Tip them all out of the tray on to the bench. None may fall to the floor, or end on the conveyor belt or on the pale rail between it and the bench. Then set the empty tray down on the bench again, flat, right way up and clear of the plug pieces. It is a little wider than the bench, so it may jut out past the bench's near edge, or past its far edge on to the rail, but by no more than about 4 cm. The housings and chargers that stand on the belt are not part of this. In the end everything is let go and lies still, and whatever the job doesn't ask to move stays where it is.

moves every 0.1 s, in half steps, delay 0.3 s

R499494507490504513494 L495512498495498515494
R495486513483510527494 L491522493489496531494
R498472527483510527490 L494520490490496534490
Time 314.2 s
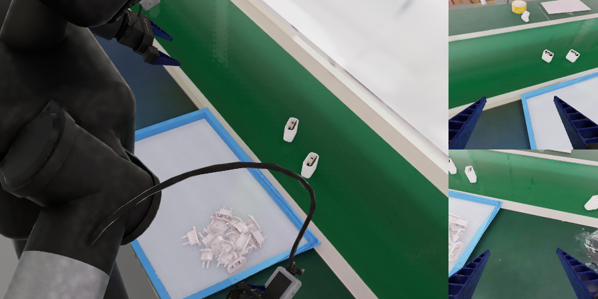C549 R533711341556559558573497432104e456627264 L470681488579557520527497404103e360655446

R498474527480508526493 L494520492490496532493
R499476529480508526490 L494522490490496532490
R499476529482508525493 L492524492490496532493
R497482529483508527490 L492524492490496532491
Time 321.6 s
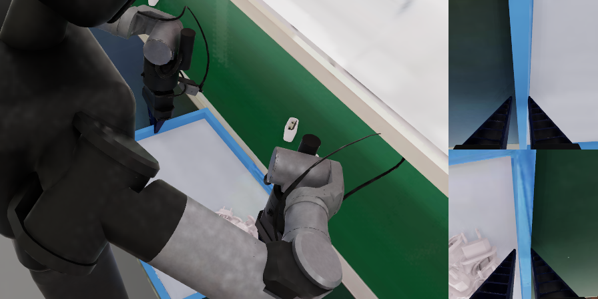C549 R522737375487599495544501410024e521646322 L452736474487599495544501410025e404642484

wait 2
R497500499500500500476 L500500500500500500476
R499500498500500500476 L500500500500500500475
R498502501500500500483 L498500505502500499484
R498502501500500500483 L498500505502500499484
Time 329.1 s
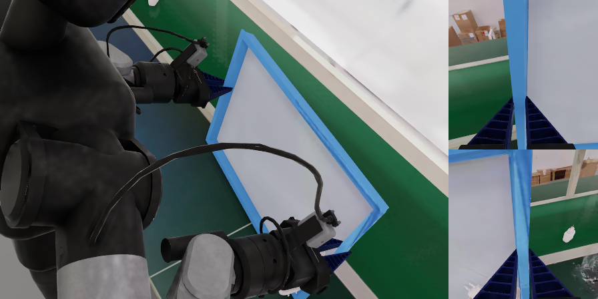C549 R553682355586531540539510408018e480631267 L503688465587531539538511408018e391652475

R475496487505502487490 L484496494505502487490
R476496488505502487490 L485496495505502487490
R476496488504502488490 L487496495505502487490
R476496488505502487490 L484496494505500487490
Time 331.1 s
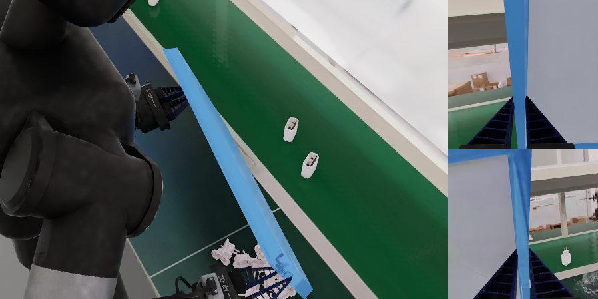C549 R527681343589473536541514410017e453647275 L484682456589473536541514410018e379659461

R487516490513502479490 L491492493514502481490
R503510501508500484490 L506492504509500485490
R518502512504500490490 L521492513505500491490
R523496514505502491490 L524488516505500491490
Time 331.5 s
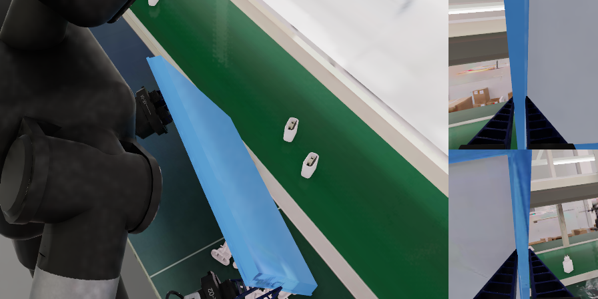C549 R523685340585458532542517411017e453656282 L481680454585458532542517411018e382663459

R517494519502500495490 L519492520502500495490
R514490524498500501490 L514494524498500501490
R512488528e489498500 L512496530495500504490
R511486526499500503490e487498501 L512492528
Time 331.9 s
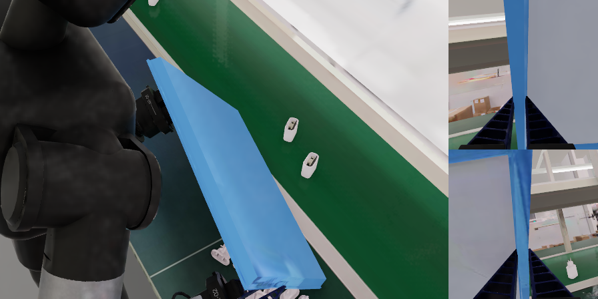C549 R525686342583452530542518411018e454661288 L483680456583452529542518411018e386664459

R513488525497500503490 L512492528496500502490
R512488523 L511492526497500503490
R510488524497500503490 L510494524497500503490
R511486526497500503490 L509494527494498502490
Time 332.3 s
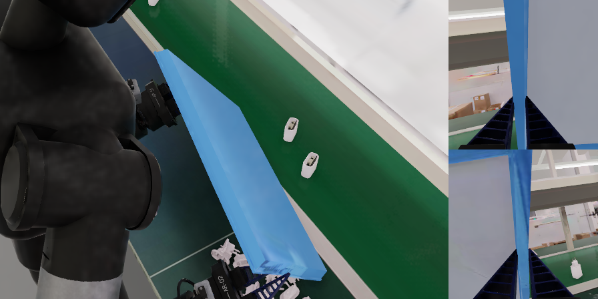C549 R527685348584455531542517411017e453661288 L485680462584455531542517411018e386663461

R508486525497498503490 L507494527494498502490
R509486527497498503490 L507494527495500504490
R509488527497500503490 L510494528495500504490
R509488527497500503490 L510492528494500502490
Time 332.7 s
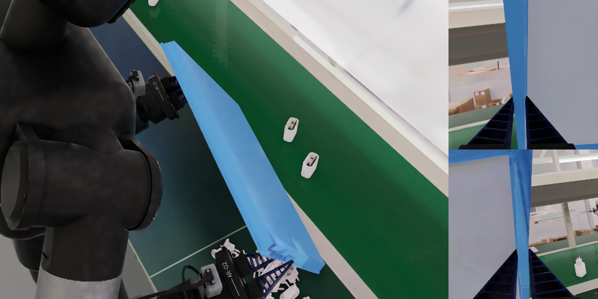C549 R529684353585460533542516411018e453661288 L487681467585460532542517411018e385660464

R507488521 L507492523
R507488521497500503490 L505492522496500502490
R508490525496500506490 L504496526495498504490
R506486526496498506490 L504492526495498504490
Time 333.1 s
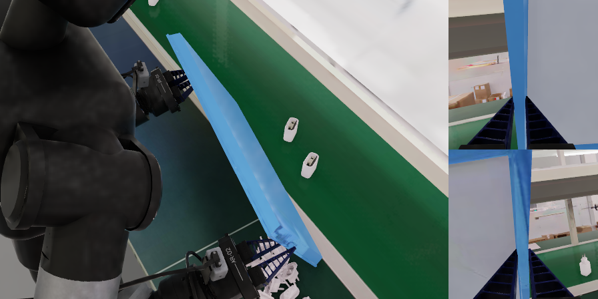C549 R530683359587464534542515410018e452661288 L488681472587464534541516410018e384657467

R506488526496498506490 L503494527495498504490
R505488528498498505490 L503494527495498504490
R505488528498500505490 L503494527495498504490
R506486524497500503490 L502494525495498504490
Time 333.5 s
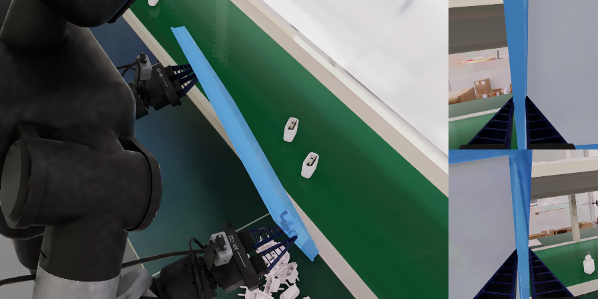C549 R531682364588469536542514410018e451661288 L488682477588469536541515410018e383654470

R507488523495498504490 L504494524493500505490
R511488526496498506490 L506496524493500505490
R511488526496500506490 L506494526495498504490e492488506
R513488525496500506490 L508494525493498505490e492488506
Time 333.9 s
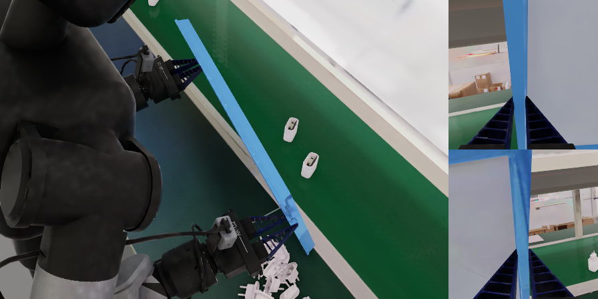C549 R532681370589475538542513410018e450661289 L488683482589475538542514410018e382651473

R512486528496498506490e500504506 L504496526493498505490
R510486524496498506490 L505494522495498504490
R514488522496498506490 L507494523495498504490
R516488524496498506490 L511492521494498507490
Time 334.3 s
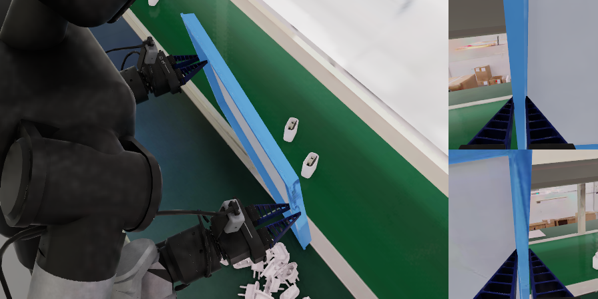C549 R534681375590482540542512410018e448662291 L488684487590482539542512410018e380648474

R518488523497500508490 L513490521495498509490
R519488520497500508490 L513490521494498507490
R518488518496498506490 L512490519495498504490
R516488517496498506490 L511490517495498504490
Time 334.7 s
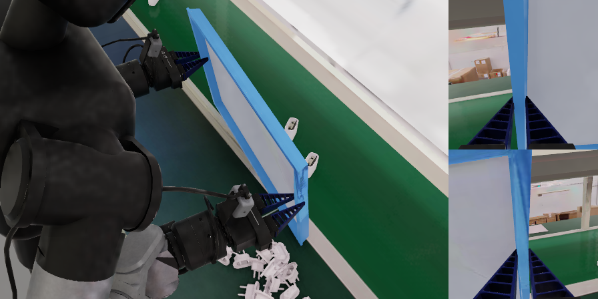C549 R537680380590489542543511410018e447663293 L489685492591490541542511410018e380644477

R512490512 L510488513
R511492511499500503490 L511486511499500503490
R514494512498500505490 L510490513497500503490
R514490512497500503490e521508504 L512486512499498503490
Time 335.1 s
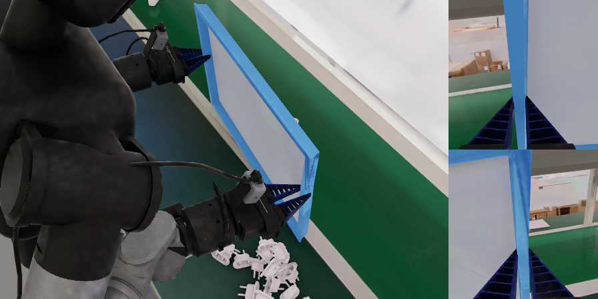C549 R539679384590496543543510410017e445664297 L490686495590497543543511410018e380641479

R513490510499500503490e530508498 L511486511499498503490
R512490512499498503490 L509488511498500501490
R511490511 L509488511498500501490
R510490509499500503490 L508488510498498501490
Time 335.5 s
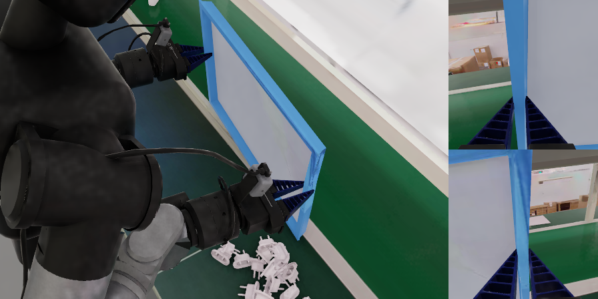C549 R541680387590501543543510410017e445666299 L491686497590501543543511410018e380639480

R510492509 L508488510498498501490
R509490507501500502490e525506498 L510488509
R509494507e531504496 L510488509498500501490
R508492510498500501490 L508490510
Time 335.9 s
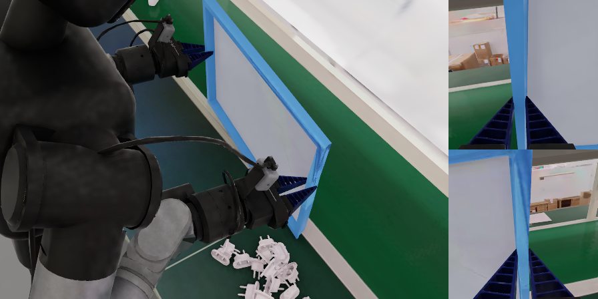C549 R543680389590505544543510410018e448667299 L492686499590505544543511410018e380637481

R508494510498500501490 L508488510499498503490
R508492508499500503490 L508490510
R509492507 L508488508500500500490
R509492507501498502490 L508488508498500501490
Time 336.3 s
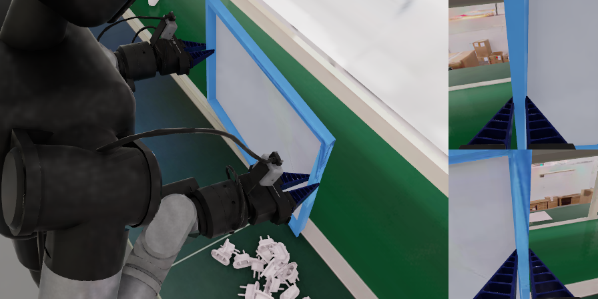C549 R544680390590507544543511410017e452668300 L492686500590508544543511410018e380636482

R509492507499498503490e526504500 L510488509
R509490505 L509488507
R506492504 L507488506
R503496501 L504490505
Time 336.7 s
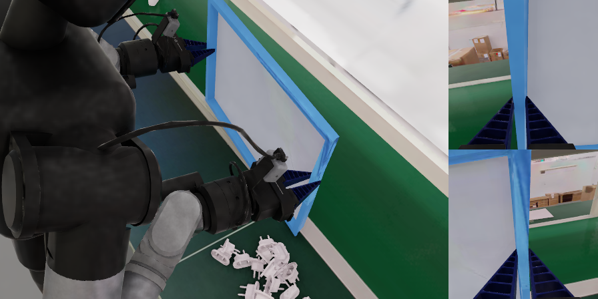C549 R545680392589510545544511411018e454669301 L493686501589511544543511410018e381634483

R502494499 L505490502
R502494499 L505490502
R503496501 L503492503
L503494503
L503496501
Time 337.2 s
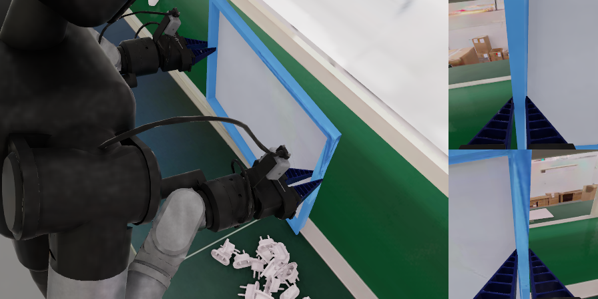C549 R546680392589511545544511411017e456669300 L493686501589510544543511410018e381634483

hold
hold
hold
R502500510499500503490 L497500508498498505490
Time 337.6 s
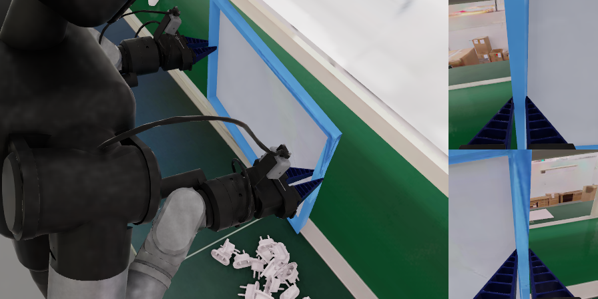C549 R546679392589510545544511411018e457669301 L494685502589510544543511410018e381633483

R505500522496498506490 L492500516497496508490
R505498528497496508490 L491498521497496508490
R507498527497496508490 L491502521497498508490
R505498528497496508490 L491502521497498508490
R506498530498498505490 L490502522497496508490
R506498530498498505490 L490502522497496508490
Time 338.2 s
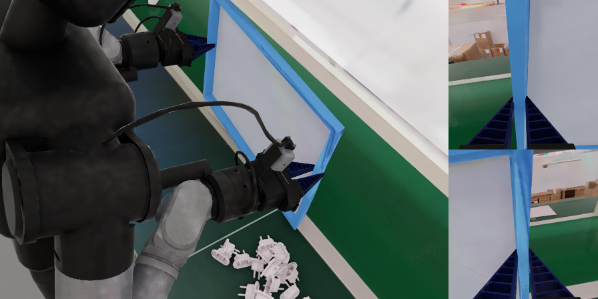C549 R547680397587516546545510411018e461671304 L492685505588515546545510411018e381630484

R505500528497496508490e540506522 L489504520497496508490
R505500528497496508490e543504521 L489502520497498508490
R505498528496496506490 L491502519497498508490
R501500528496496506490 L484504520497496508490
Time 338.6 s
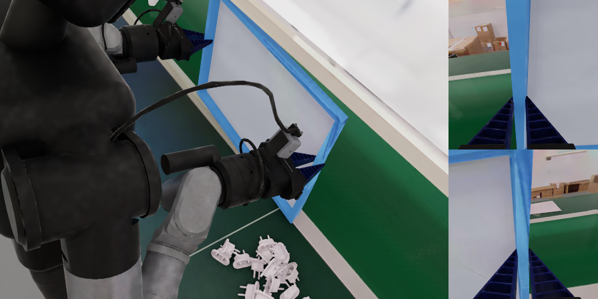C549 R548680403585521548546511412018e466673309 L490686509585521548547510412018e381625486

R498502527495496509490 L479504517497496508490
R495502530495496509490 L477504518496496510490
R495502530495496509490 L477506518496496510490
R496500526497496508490e536498524 L479506517495498509490
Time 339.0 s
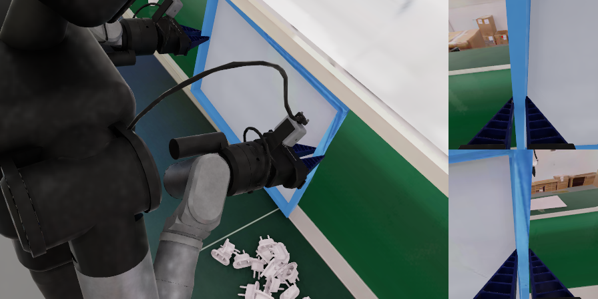C549 R548681408583527549549510413018e473673313 L488686513583527549548510413018e381621487

R492502523497498508490e536496520 L475506513495498509490
R487504521495498509490 L472508510496498510490
R484506520493496509490 L469512509494498511490
R485504517493496509490 L469512509494498511490
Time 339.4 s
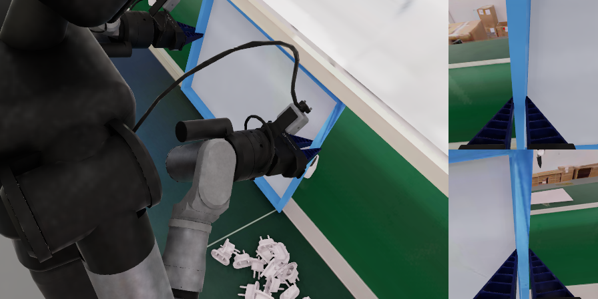C549 R547681414579534550550511414018e478674319 L484686517580534550550510414018e380615488

R485506511494498511490 L469512504492498512490
R483508507494498511490e528492516 L469514498493498514490
R483508505492498512490e534490514 L468514496493498514490
R483506505492498512490 L468514496493498514490
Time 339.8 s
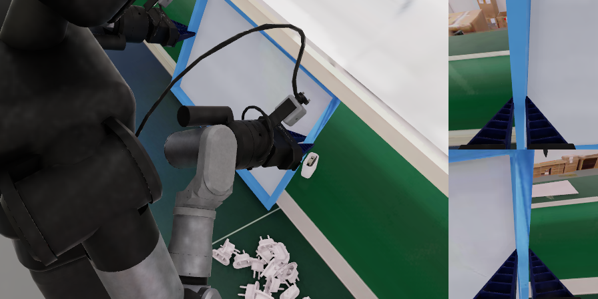C549 R544683417575542550551510415018e482674324 L478687519576541550551510414018e379608488

R483506505494498511490 L469514498493498514490
R486510508492498512490 L471516499489498515490
R487512510489498515490e535488531 L470518500488498518490
R488512512488498518490e542484532 L470516502489498520490
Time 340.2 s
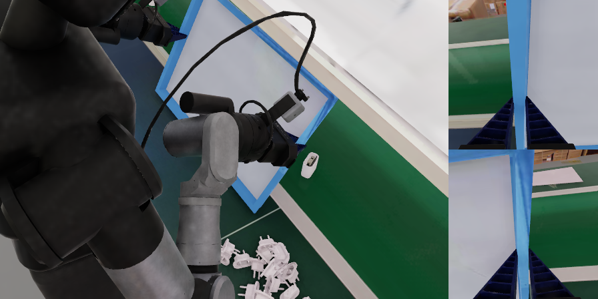C549 R540685418571552549551510415018e487672328 L472689519571551549552510415018e379602487

R488510507489498515490 L471516499490500517490
R485510506492498512490 L472514496490500513490
R484512502494498511490 L472516494492498512490
R496512510492498512490e529484518 L484516502492498512490
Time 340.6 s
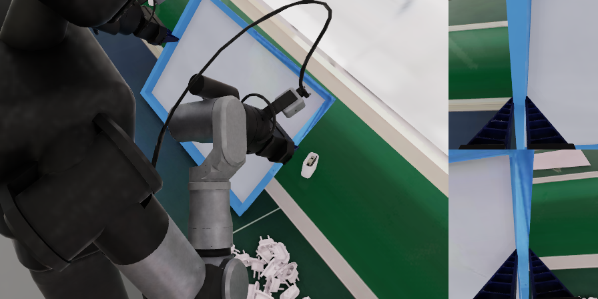C549 R537688420563563545552509415018e492671333 L467692519563563545552509415018e380596487

R506514519490498513490e541476526 L494516511491498515490
R516510522493498509490 L507512517492500512490
R517510519495500509490 L513510516493500509490
R516512517494502511490 L514514518493500509490
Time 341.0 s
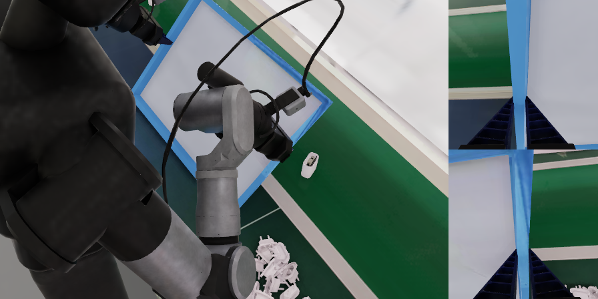C549 R535691421556571542552509415018e495669338 L463695519556571542553509415018e380594487

R514514518492502512490e540470522 L515516520493502509490
R511516517492502512490e544466518 L512518519491502510490
R512516514491500510490 L511516517491500510490
R506518510492500512490 L508518514491500510490
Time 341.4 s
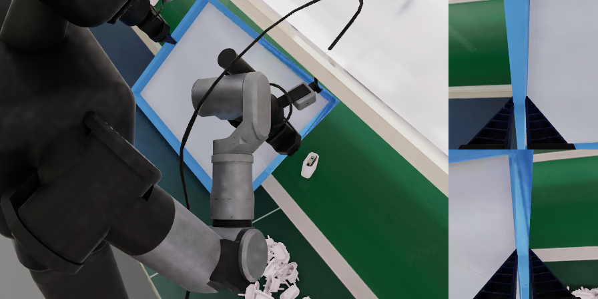C549 R538694425550578538551509414018e499665343 L465698522550578538551508415018e383597488

R503520507492502512490 L507518512491500510490
R499522503492502512490e529472512 L501520508492500512490
R495522498490502513490e535468505 L497520503492500512490
R493520494489500511490 L496522500492502512490
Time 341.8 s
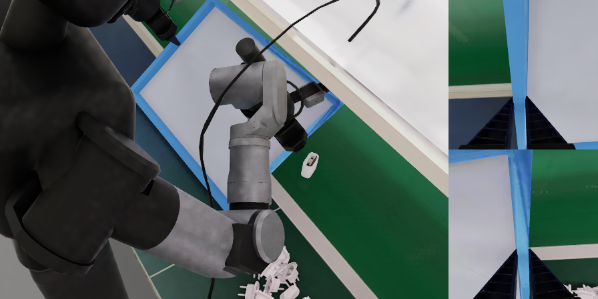C549 R540698428544584533550508414017e505660348 L467701525544584532550507414018e386602490

R488524492490500513490 L493522499492502512490
R485524489490500513490 L487522495492500512490
R482522488492502512490e521482498 L486520493493500509490e504520500
R479520487494502511490e524478494 L486520493493502509490e503520501
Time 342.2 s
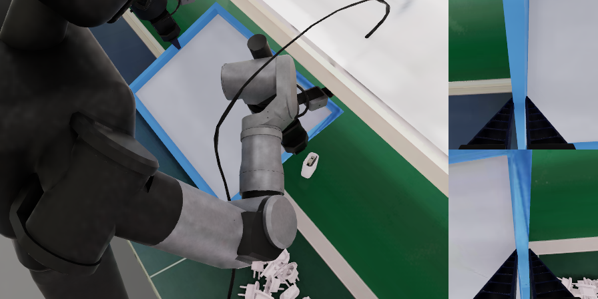C549 R539702427536589527548507413018e510656349 L467705525536590527548507413018e390606491

R483520485493500509490 L485520491493500509490
R482520488493500509490 L484518492493500509490
R482520488493500509490 L485518491493500509490
R481520486493500509490e516484496 L484518492495500509490
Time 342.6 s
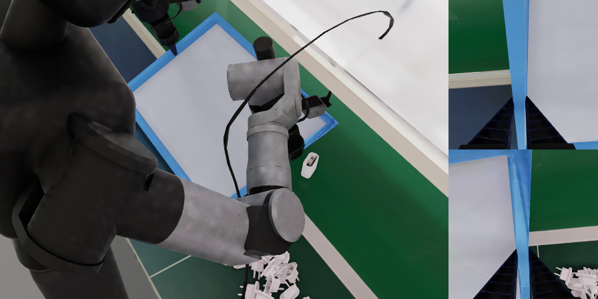C549 R535707425529593522547506412017e512653350 L464709523528593521547506412018e392610492

R478518483493502509490e519482494 L483518490494500507490
R480516484492500508490 L482518488494500507490
R478520483493500509490 L480518489494500507490
R478520483493500509490 L481518486494500507490
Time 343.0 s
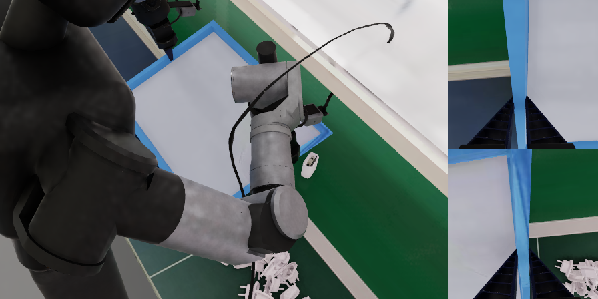C549 R531711422523596518546506411017e513652349 L461712521522596517546505411018e393612492

R475520482493500509490e510492494 L479520487495500509490
R477520481495500509490e514488492 L482518488495500509490
R480516484494500507490 L482516488496500506490
R477516486494500507490 L478518490496500506490
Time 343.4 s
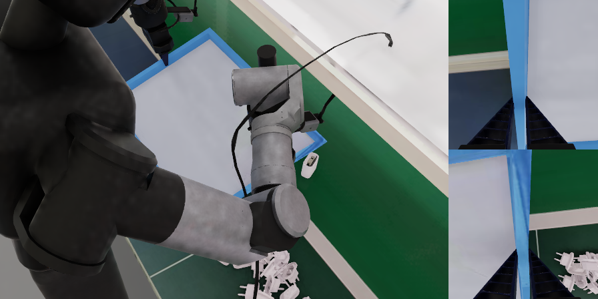C549 R527714420517598514545505411017e514651349 L457715518517598514546504411018e394613492

R474520485494500507490 L475520487494500507490
R473520483495500509490e507494497 L474520485494500507490
R475520482493500509490e509490496 L474520485495500509490
R480518484492498508490 L477520486494500507490
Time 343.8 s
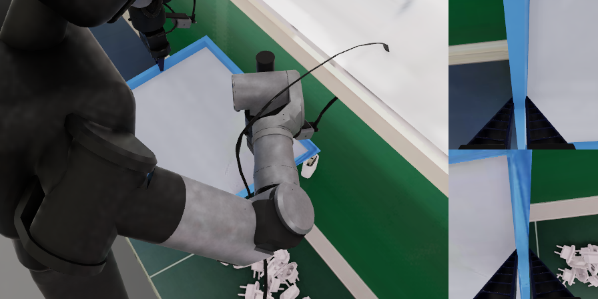C549 R524717417513599511545504411017e515650348 L454718516512599511545504411018e395614492

R481516486494500507490 L478516490496500506490
R479518485496500506490 L478518488496500506490
R476522484495500509490 L477520486497500508490
R474522485495500509490e506494500 L475522487495498509490
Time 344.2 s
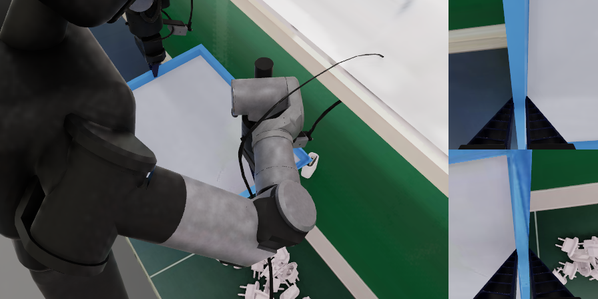C549 R519721414507599508545504411017e516650348 L449721513507599507545503411018e395615492

R476520484494500507490e508490499 L476522488494498507490
R479518485494498507490 L478520488494498507490
R477520486495498509490 L475520487496500506490
R477520486495500509490 L475520487496500506490
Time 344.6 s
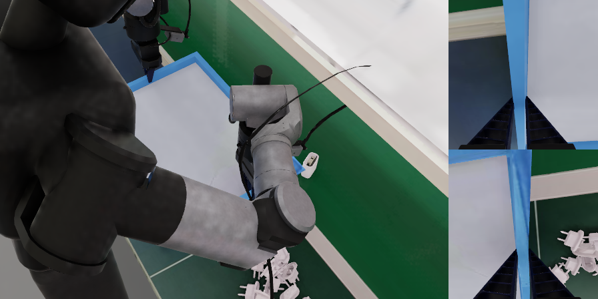C549 R515724412502600505544503410017e516650347 L445724511502600504545503411018e395617492

R477520486494500507490 L478520488496500506490
R479518487494500507490 L480518489496500506490
R481516486496500506490e503496501 L480518489496500506490
R482516488496500506490e504494500 L483516490496500506490
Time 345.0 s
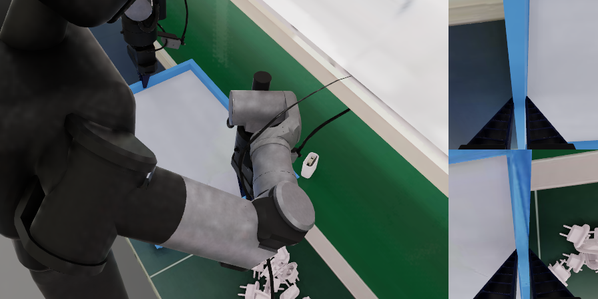C549 R512728410498600502545503411017e515650347 L441727508498600501545502411018e396619491

R486512488495498504490 L484514492
R487512490 L484514494497498503490e494514496
R487512490497500503490 L486514493e497516497
R485512491496500506490 L487512495497500503490
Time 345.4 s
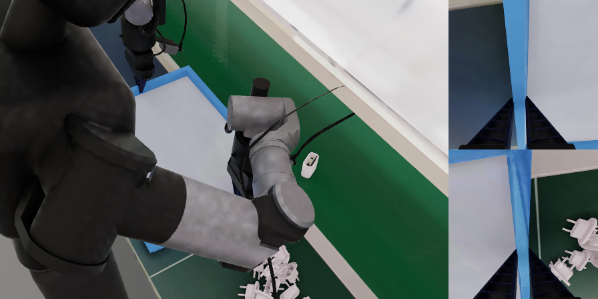C549 R509731408494600500544502410018e515651347 L439730506494600499545502411018e396620491

R488510492496500506490 L488510496
R488510492 L490510496499500503490
R487510490 L489510494
R487510490497500503490 L489510494497500503490
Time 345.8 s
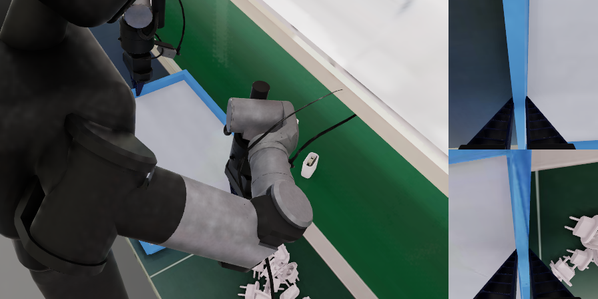C549 R507732407492600498545502411017e515651347 L436732505492600498545501411018e396622491

R488510492 L489510494
R488508492497500503490 L490510496
R491508493e504494500 L490508496499500503490
R490508491e504494500 L490508496
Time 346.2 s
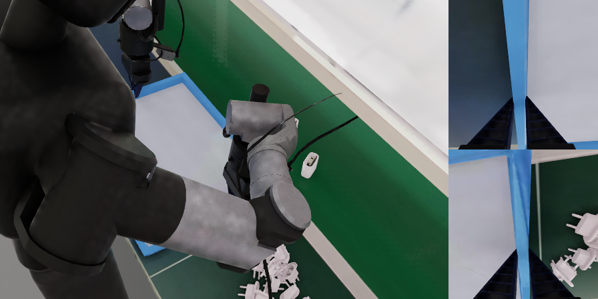C549 R506734406491600497545502410017e514652347 L435733504490599497545501411018e396623491

R492506492497500503490 L491508495499500503490
R490508491 L491510495
R490508491497500503490 L490510496497500503490
R489508494 L488510496
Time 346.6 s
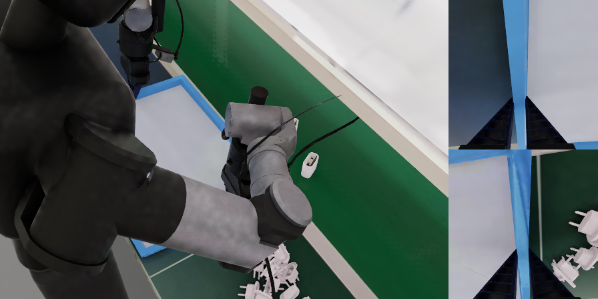C549 R504735405489599497544502410017e515651347 L434734504489599496545501410018e396624491

R491506495 L490506498
R493504494 L492506497
R494502496 L493504499
R494502496 L493504499
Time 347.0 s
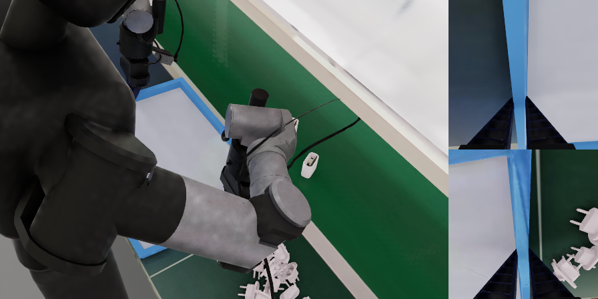C549 R503736404488599496544501410017e514652347 L433735503488599495544501410018e397625490

R496502495 L495504498
R496502495 L495504498
R497502497 L496504500
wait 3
R499500498498500501514 L498500501500498500514
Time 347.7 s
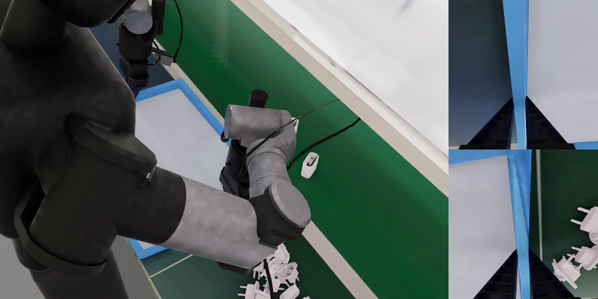C549 R503736404488599496544501410017e514652347 L433735503488599495544501410018e396625490

R499500498498500501513 L498500501500498500513
R500500500500498500511 L501500502500500500511
R502498504
hold
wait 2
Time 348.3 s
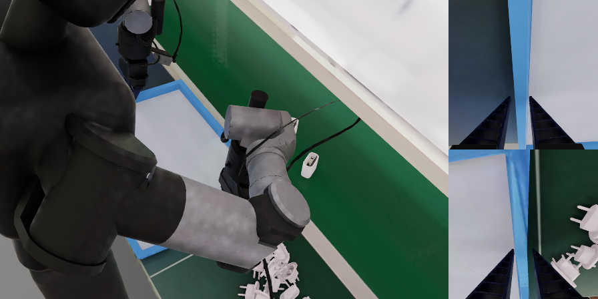C549 R503737403487599494545501411030e514652347 L432735503487599495545501411030e396625490

R501484502 L501484497
R500468500 L499468498
R499442498500502500511 L497442499502500499511
R495424498500502500512 L496424495500500500511
R487412495502500499540 L486412488500500500540
R477408486502498499537 L478410483502500499537
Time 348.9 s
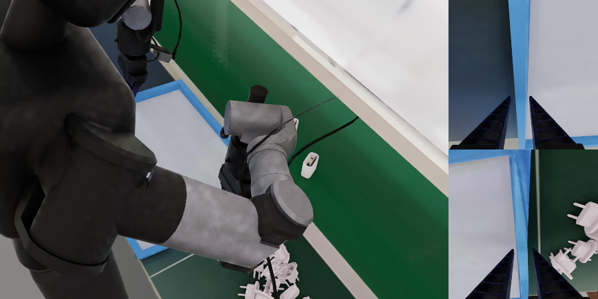C549 R502732403487599494545501411032e516650347 L432731503487599495545501411033e395621491

R473426483502498499540e533456486 L473428481500502500540
R474444485502498499530e533452491 L472448479500502500531
R489474489501498497518 L483474485500502500518
R497492497502498499506 L495492493500500500506
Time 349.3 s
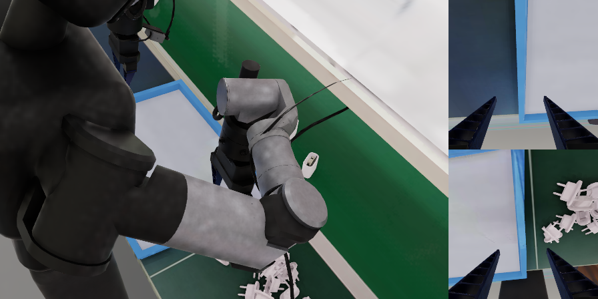C549 R498715401486599494544501410079e520646345 L429713501488599495546501411079e389608491

hold
hold
hold
hold
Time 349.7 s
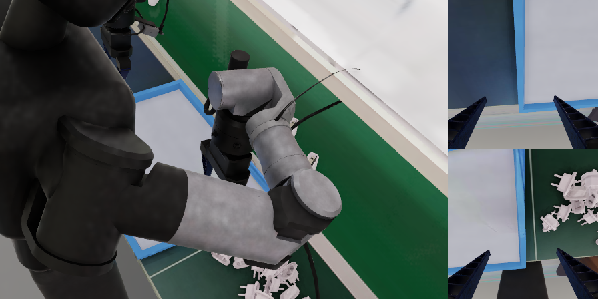C549 R496709399487599495545501411103e523640343 L426708498488599495545501411103e386601490

hold
hold
hold
hold
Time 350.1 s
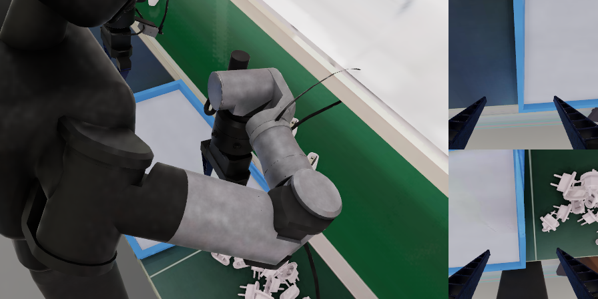C549 R496709399487599495545502411103e524640343 L426708498488599495545501411103e386601490

hold
hold
hold
hold
